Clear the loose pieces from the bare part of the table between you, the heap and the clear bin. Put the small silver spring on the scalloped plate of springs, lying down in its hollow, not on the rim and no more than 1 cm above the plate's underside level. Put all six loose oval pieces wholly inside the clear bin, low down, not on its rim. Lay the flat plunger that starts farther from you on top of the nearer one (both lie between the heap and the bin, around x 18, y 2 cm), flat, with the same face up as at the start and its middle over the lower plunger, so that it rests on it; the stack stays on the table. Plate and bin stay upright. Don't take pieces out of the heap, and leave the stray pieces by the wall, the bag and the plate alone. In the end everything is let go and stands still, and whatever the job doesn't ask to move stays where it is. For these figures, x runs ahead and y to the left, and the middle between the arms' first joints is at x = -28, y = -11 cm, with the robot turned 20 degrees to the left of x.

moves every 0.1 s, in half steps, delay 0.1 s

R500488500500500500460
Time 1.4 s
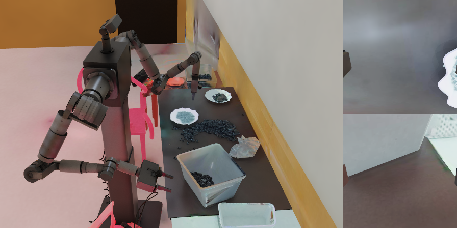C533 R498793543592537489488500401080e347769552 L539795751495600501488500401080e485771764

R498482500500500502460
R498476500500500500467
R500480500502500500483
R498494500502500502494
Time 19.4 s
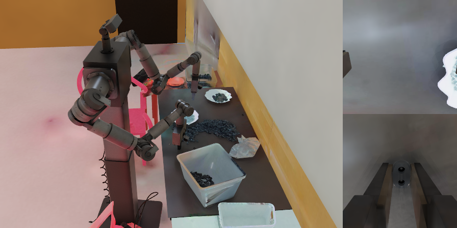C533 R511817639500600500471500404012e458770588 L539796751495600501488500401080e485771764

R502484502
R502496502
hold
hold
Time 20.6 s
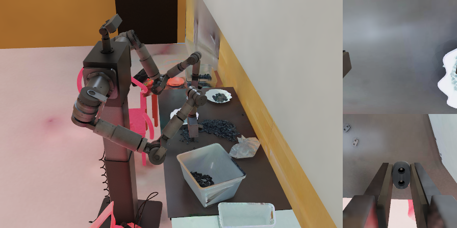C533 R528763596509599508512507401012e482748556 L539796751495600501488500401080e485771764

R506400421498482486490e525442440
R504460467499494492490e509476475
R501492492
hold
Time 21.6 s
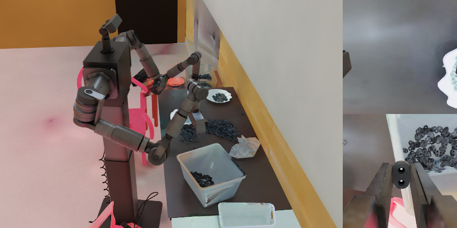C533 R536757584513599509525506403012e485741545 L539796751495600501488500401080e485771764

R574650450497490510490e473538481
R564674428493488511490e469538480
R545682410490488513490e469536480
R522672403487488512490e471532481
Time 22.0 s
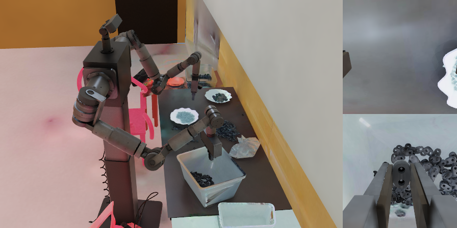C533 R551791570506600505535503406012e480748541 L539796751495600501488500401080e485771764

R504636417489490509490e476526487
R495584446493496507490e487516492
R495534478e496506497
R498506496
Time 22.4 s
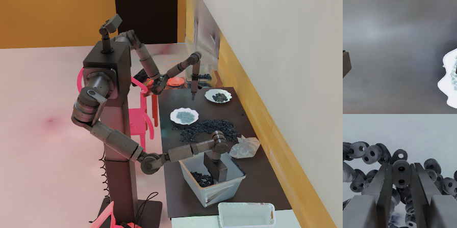C533 R552811558501600500539500408012e476752539 L539796751495600501488500401080e485771764

hold
hold
hold
R500502498500500500517
R500500500500500500517
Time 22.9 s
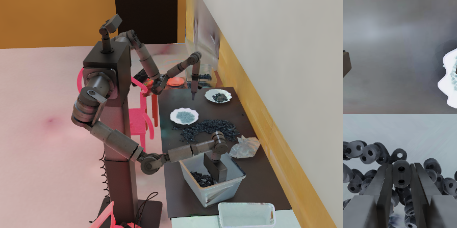C533 R552811558501600500539499408021e476752539 L539796751495600501488500401080e485771764

R500500500500500500507
hold
hold
hold
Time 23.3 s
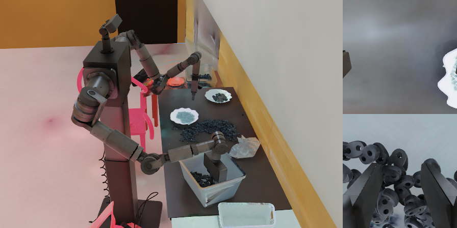C533 R552811558501600500539499408028e477751539 L539796751495600501488500401080e485771764

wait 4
R500472520502498500500e506494503
R498402565509490495500e519480510
R485324605517482490500e530464514
R460282616516476486500e539452521
R435286597510472485500e539448523
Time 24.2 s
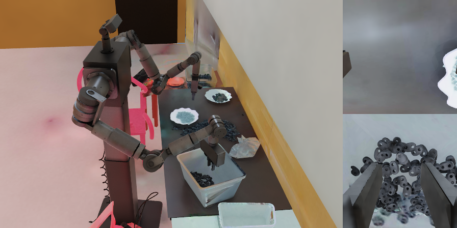C533 R546780576504599510549506413028e481746541 L539796751495600501488500401080e485771764

R427324565504474483500e533452520
R454396532501484488500e520468512
R481458512499494494500e509486505
R500492502
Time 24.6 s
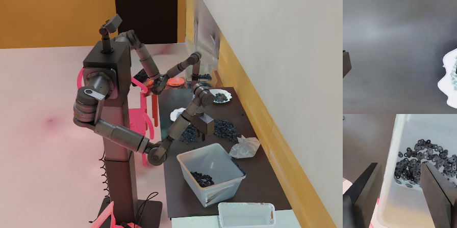C533 R535755585511599512560503420028e486740544 L539796751495600501488500401080e485771764

hold
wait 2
R502514520500496502500e501504512
R509556573499486506500e501516544
R507610640495472511500e499530587
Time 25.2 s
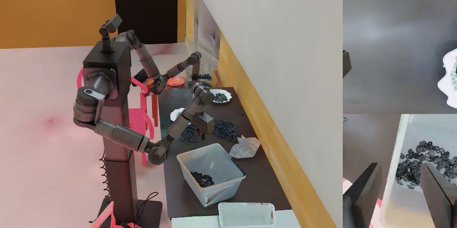C533 R537760592509599512563504423028e486741550 L539796751495600501488500401080e485771764

R491654685492462513500e490538618
R469678709489456509500e478542636
R448678700487456508500e469536637
R435662677486458504500e464528629
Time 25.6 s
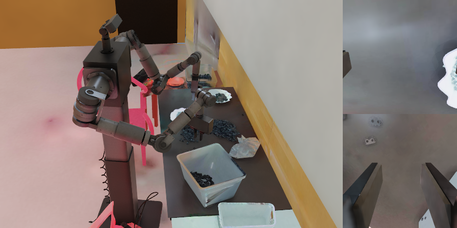C533 R534795631501600506583503444028e483748572 L539796751495600501488500401080e485771764

R438624635488466499500e464520603
R457572580494480499500e475510561
R478528535498492500500e489504528
R495506507
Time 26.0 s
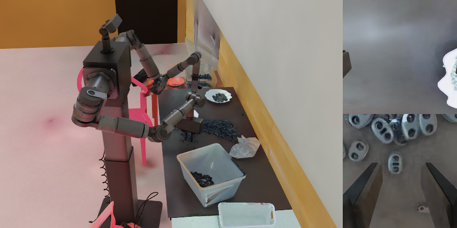C533 R525812650501600501591500458028e478751587 L539796751495600501488500401080e485771764

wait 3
R500504500
R498508500
R498510500
R500508500
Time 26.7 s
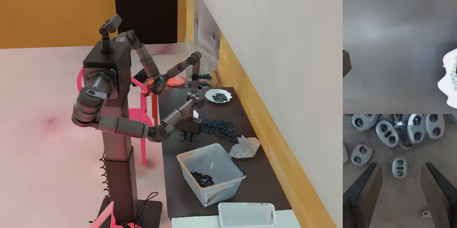C533 R525813651501600501591500458028e477752588 L539796751495600501488500401080e485771764

R500508500
R498508500e489508509
R498506500e489510511
R496506502500502500500
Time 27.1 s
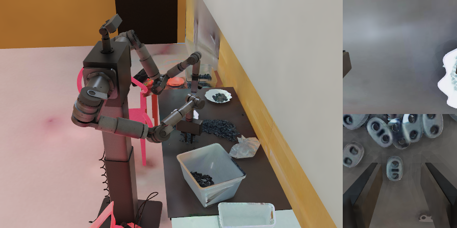C533 R525815650501600501591499458028e476753589 L539796751495600501488500401080e485771764

R498506500
R500508500
R500506500
R498506500
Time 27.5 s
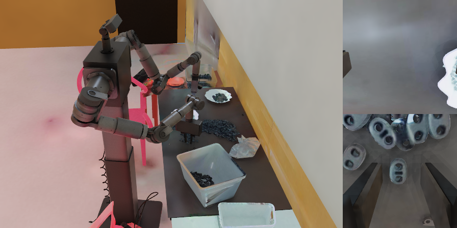C533 R525816650501600500591499458028e475753589 L539796751495600501488500401080e485771764

R498508500
R500508500500502500500
hold
hold
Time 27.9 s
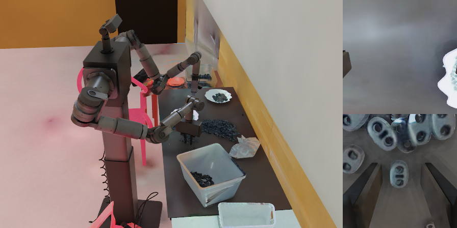C533 R525817650501600500590499457028e475754589 L539796751495600501488500401080e485771764

hold
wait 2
R500500500500500500479
R500500500500500500479
R500500500500500500495
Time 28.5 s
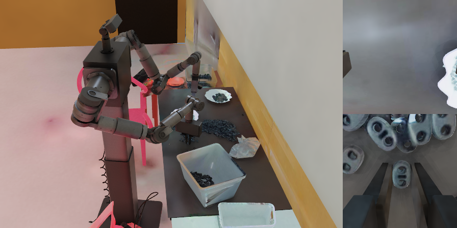C533 R525817650501600500590499457012e475754589 L539796751495600501488500401080e485771764

R500500500500500500495
R500500500500500500495
hold
R500488500
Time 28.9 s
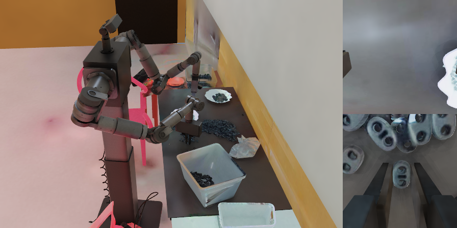C533 R525817650501600500590499457012e475754589 L539796751495600501488500401080e485771764

R500476500
R502484500
R502494500
hold
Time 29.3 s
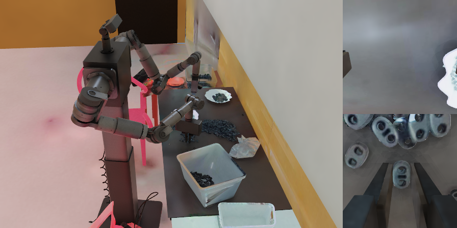C533 R525815650501600500590499457012e475753589 L539796751495600501488500401080e485771764

hold
hold
R508484487502504502490e507496489
R530442446506512503490e521490459
R555386388510524501490e536482417
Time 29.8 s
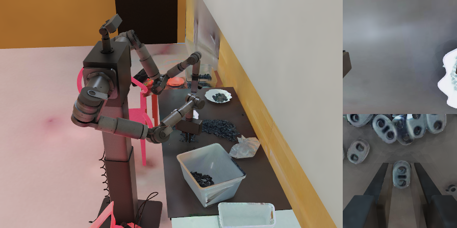C533 R526810646499600502589502454012e478752583 L539796751495600501488500401080e485771764

R569340340514532496490e542470384
R564312301515534492490e542460366
R546304285515536488490e533452359
R522314288510534485490e522450366
